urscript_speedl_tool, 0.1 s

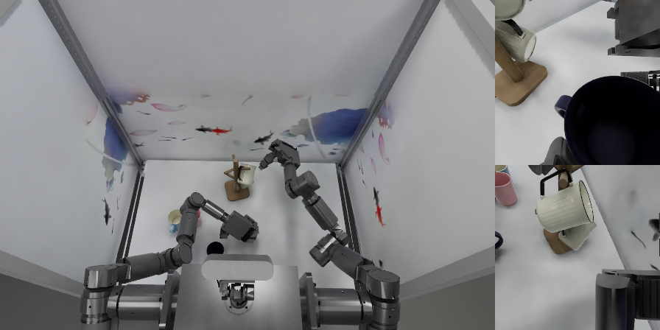R 114 1111 738, -64 77 0, -52 -43 -74, 124, tips -61 -27 152, -103 -169 146, -78 -190 142, -6 -90 64. L -16 1316 503, -6 80 59, 98 16 -11, 71, tips -58 69 138, -77 161 130, -39 153 127, -11 105 32. Camera 1418, 1 84 54, 100 -1 0

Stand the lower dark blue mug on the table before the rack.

speedl(in_tool([0.000, 0.000, 0.000, 0.00, 0.00, 0.00]), a=5) # right
rq_move(0) # right
set_thumb([0.000, 0.000, 0.000]) # right
set_index([0.000, 0.000, 0.000]) # right
set_middle([0.000, 0.000, 0.000]) # right
set_ring([0.000, 0.000, 0.000]) # right
speedl(in_tool([-0.014, 0.004, 0.004, 0.05, -0.02, 0.03]), a=5) # left
rq_move(144) # left
set_thumb([0.000, 0.000, 0.000]) # left
set_index([0.000, 0.000, 0.000]) # left
set_middle([0.000, 0.000, 0.000]) # left
set_ring([0.000, 0.000, 0.000]) # left
